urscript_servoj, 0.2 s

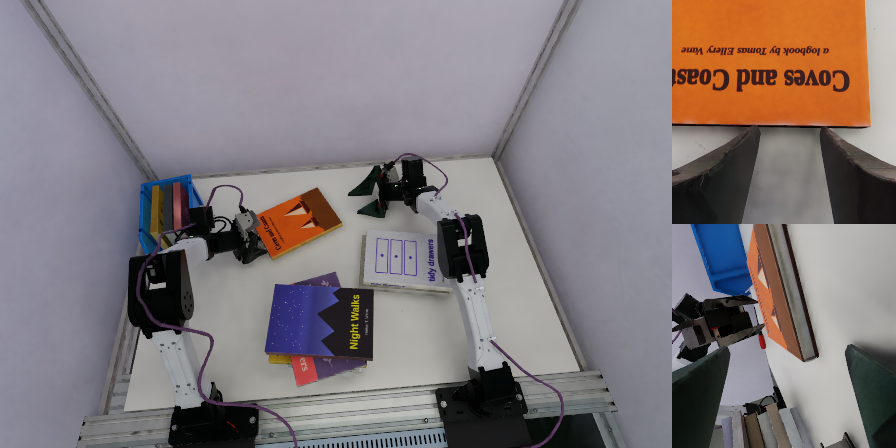R joints 6 156 124 -6 -57 57, 576 -80 47, 32 88 -34, -12 -32 -94, 84. L joints 3 122 72 -5 54 51, 461 215 23, 39 -78 -48, -90 -43 -3, 43. Camera -101 14 976, 54 -2 -84, -7 -100 -2
servoj([0.1111, 2.7290, 2.1577, -0.1028, -0.9991, 0.9884]) # right
rq_move(8) # right
servoj([0.0567, 2.1311, 1.2625, -0.0899, 0.9372, 0.8880]) # left
rq_move(129) # left

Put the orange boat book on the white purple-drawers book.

servoj([0.1109, 2.7318, 2.1493, -0.1096, -0.9746, 0.9801]) # right
rq_move(6) # right
servoj([-0.0133, 2.1539, 1.2811, 0.0133, 0.9097, 0.7597]) # left
rq_move(127) # left
